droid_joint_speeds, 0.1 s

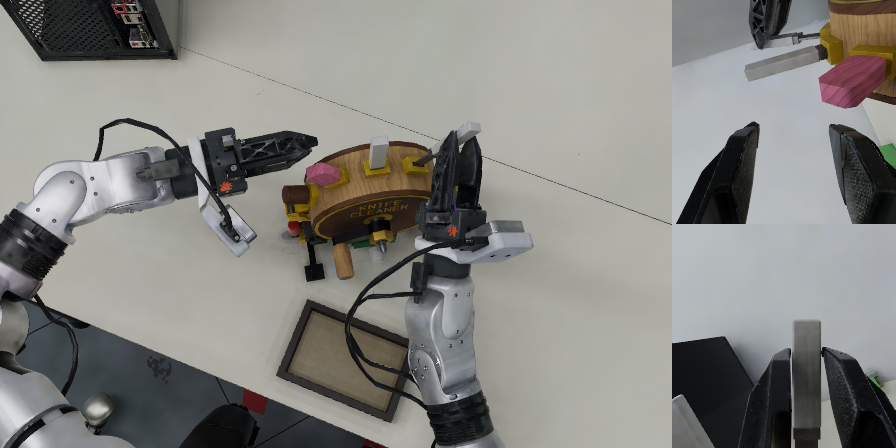R joints -45 -17 30 9 60 -23 -12, 430 -40 260, 87 24 43, 46 -72 -52, 15. L joints -64 77 -48 13 22 -42 4, 370 104 256, 60 -80 -9, 16 23 -96, 40. Camera 105 -38 942, 28 11 -95, 37 -93 0

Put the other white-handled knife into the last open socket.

[0.04, 0.07, 0.04, 0.07, -0.07, -0.09, 0.03, 1.00, 0.00, 0.00, 0.00, 0.00, 0.00, 0.00, 0.00, 0.50]
